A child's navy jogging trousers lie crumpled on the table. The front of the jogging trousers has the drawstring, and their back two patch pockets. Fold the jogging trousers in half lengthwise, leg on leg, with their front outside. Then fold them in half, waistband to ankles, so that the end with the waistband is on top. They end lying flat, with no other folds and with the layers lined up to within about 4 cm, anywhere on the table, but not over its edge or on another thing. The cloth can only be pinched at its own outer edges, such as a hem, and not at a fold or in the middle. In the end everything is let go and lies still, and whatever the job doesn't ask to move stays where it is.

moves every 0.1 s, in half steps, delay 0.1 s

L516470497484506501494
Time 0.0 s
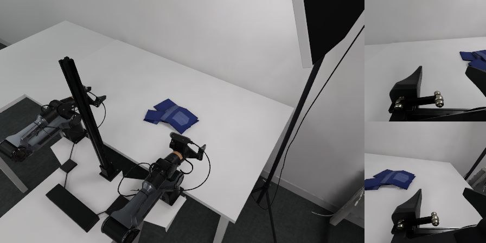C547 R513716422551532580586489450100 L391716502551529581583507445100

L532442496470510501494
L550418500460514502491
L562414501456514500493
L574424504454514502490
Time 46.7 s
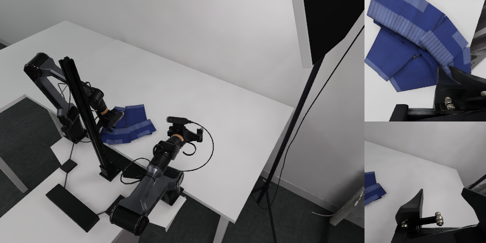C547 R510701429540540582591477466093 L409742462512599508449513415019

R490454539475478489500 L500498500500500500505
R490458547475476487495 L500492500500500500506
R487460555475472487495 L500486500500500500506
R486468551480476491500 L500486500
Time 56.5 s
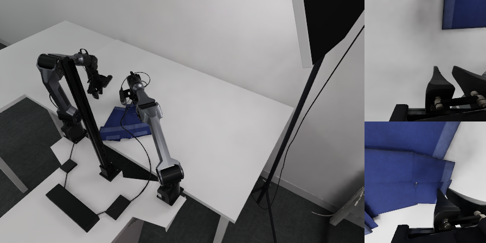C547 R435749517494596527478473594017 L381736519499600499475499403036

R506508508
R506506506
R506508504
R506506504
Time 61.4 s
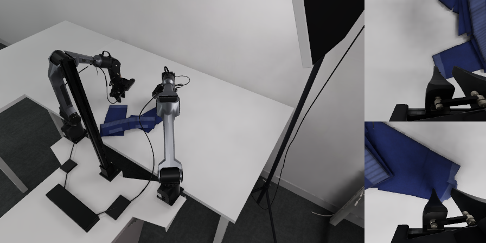C547 R484748511503599513542487590040 L414737513504600497466499406036

R480444505508498502500 L508498494
R480444505508496502500 L506498496
R478446503508496504500 L506498496
R478446501508496502500 L506498496
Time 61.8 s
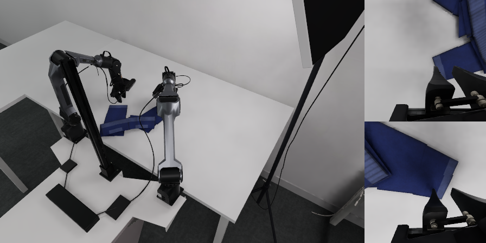C547 R484747511503599514542486590040 L415737513504600497466499406036

R480454503506496502500 L504498496
R486472501
R488488499
R492498498
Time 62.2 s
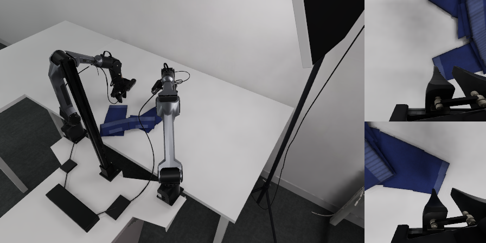C547 R483741512503598517542483589040 L415737513505600497466499406036

R496502498
hold
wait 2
R500510508500512506500 L488516503500484504500
R499520516501524512500 L476534507500470506500
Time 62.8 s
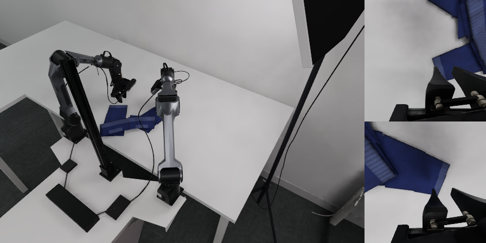C547 R482741512502599517541484590040 L415737513505600497467499406036

R499528522501534516500 L464550510502458508500
R501538522499536516500 L460556510502458510500
R507534516496528510500 L467542512502468508500
R511532511496524508495 L471536511502474508500
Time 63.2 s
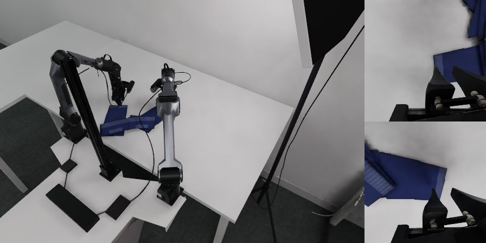C547 R480742514498598518553486584040 L413742512502600497485497401036

R511528511496520508495 L472532509502478508500
R509526512498520508500 L472532507502478508500
R508526510496518508500 L474530507502482506500
R508522506498512504500 L478522505502488504500
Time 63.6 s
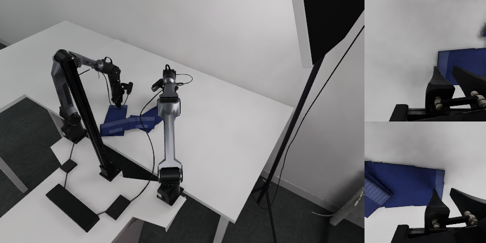C547 R480746516495598518563489577036 L410747513500600498500498400036

R510524504498508502500 L482520505502494504500
R510526502 L486522503
R510532500 L486524503
R510536500 L486526503
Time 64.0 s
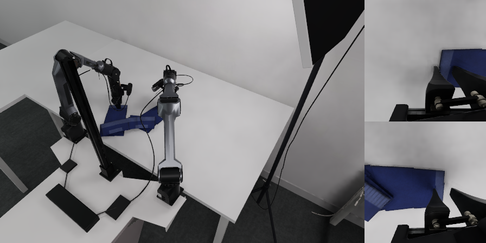C547 R480747517494598518565491575036 L409749513499600499505499400036

R510532502 L486522503
R510526504 L486520501
R510522504 L486520501
R510520504 L486520501
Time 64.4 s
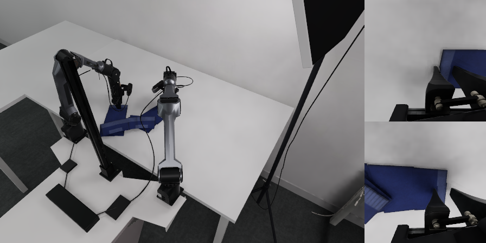C547 R480749516494598517566491575036 L409749514500600499505499400036

R510518504 L486520501
R510518504 L486520501
R508516502 L486520499
R506512502 L486520499
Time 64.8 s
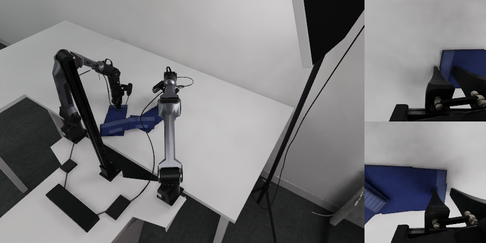C547 R481750517494598517566491574036 L409749514500600499505499400037

R504512500 L486520499
R504510500 L486520499
R502510500 L486518499
R502508500 L486520499
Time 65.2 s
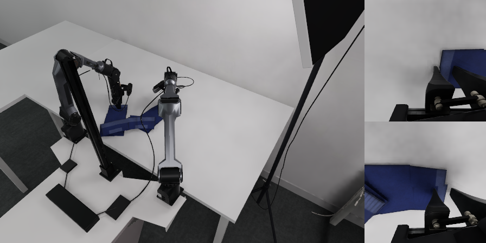C547 R481750517494598518567491574036 L409749514500600499505499400037

R502508498 L486520499
R500508500 L486520499
R500508500 L486520499
R500508500 L486520497
R500506500 L486520497
R500506500 L486518497
R500506498 L488518497
R500506500 L486520497
R500506500 L486520497
R500506498 L486518497
R500506498 L488518497
R500506498 L486520497
R500506498 L486520497
R500506498 L486512497
R500506498 L486506497
R500506498 L486506497
R500506498498500500465 L486508497498502504464
R500506498498500500465 L486508497498502504464
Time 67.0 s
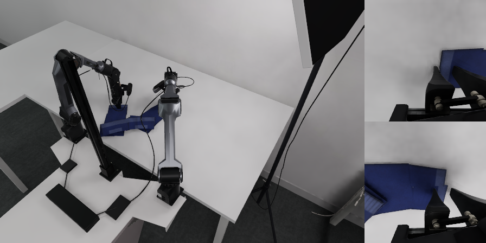C547 R482750517494598518567490574029 L409749514500600500505500400030

R498506494496500500479 L486510497498502504478
R497506488494498500488 L486508493496502506490
R498506490494498500488 L486508493496502506490
R498504490496498500488 L486508493496502504490
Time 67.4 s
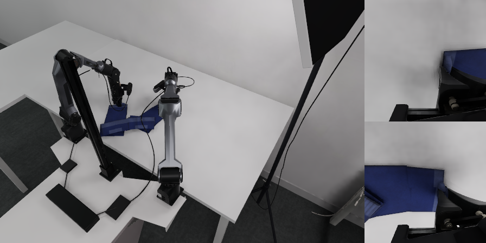C547 R482750518494598520567490573013 L409749515500600501505501400012

R498504492 L488508493
R498504494 L492508492
R498504494 L492506492
R498504494 L492506492
R498504494 L492508492
R500504494 L492508492
R500504494 L492506492
R500502494 L492508492
R498502494 L492508492
R500502496 L492506492
R500502494 L492508492
R500502494 L492508492
R500502494 L492506492
R522478465498494498490 L516478491502514504490
R547452434500490498490 L540448492510528504490
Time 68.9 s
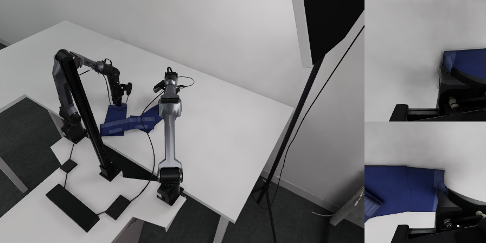C547 R482750518494598519567490574013 L409749515500600501504501400012

R566424417504486496490 L560418495516538501490
R575400428514486493490 L576392504524540495490
R572368450528486493490 L580376508528540491490
R566344465538484490490 L581370510529538489490
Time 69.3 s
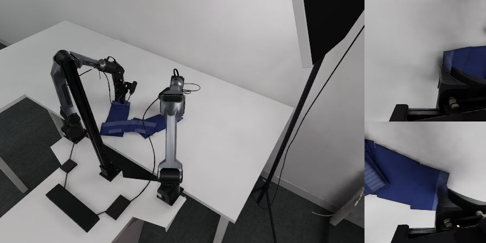C547 R491747499494599508561497579013 L416740514498600507485507401012

R563332473541484488490 L576364508531538486490
R561330475543484486490 L574360506533538484490
R557328477547486482490 L572356504537536482490
R557328477549486480490 L568354505537534480490
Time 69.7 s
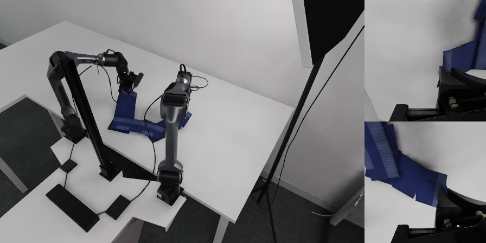C547 R501728489497598519553485584013 L428722515506597522465523409012

R553326479553486477490 L564352505539532478490
R551322481557486475490 L562350505539532476490
R534362494545492482490 L542390502527522481490
R530358497547492482490 L538386506527520477490
